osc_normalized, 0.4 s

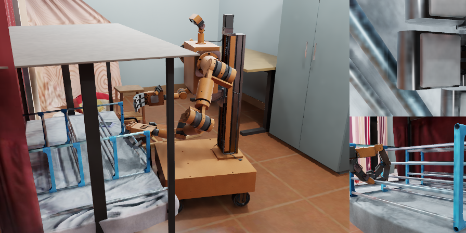R 321 -323 216, -5 99 12, -59 -12 80, 114, tips -130 -31 146, -226 -161 109, -204 -194 105, -175 -219 94. L 475 237 87, 0 -3 -100, 92 39 -1, 0, tips -139 68 119, -121 92 110, -67 84 91, -45 108 82. Base. Camera 583 2129 964, -17 -92 -34, -98 18 0

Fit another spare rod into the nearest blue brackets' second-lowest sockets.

[0.000, 0.000, 0.000, 0.000, 0.000, 0.000, -0.99, 0.000, 0.000, 0.000, 0.000, 0.000, 0.000, 0.000, 0.000, 0.000, 0.000, 0.000, 0.000, 0.008, -0.004, 0.024, -0.016, -0.013, 0.002, 0.89, 0.024, -0.011, 0.020, 0.012, -0.004, 0.036, -0.081, 0.098, 0.093, -0.078, 0.104, 0.107, 0.000, 0.000, 0.000]
